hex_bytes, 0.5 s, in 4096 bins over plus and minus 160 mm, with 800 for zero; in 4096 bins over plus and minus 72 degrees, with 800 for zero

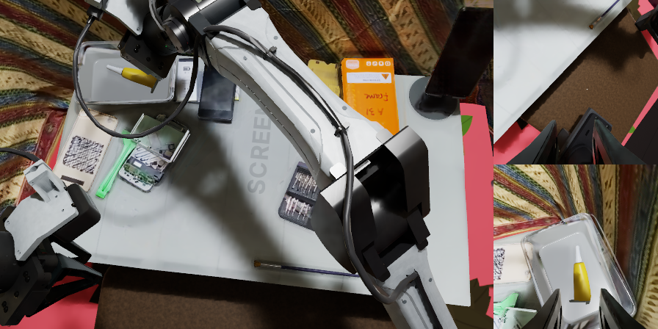R -172 542 338, -64 73 24, 35 1 94, 31. L -188 484 19, 53 85 -2, 59 -38 -71, 30. Camera 663, -1 96 28, 100 1 0

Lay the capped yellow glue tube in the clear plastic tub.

done
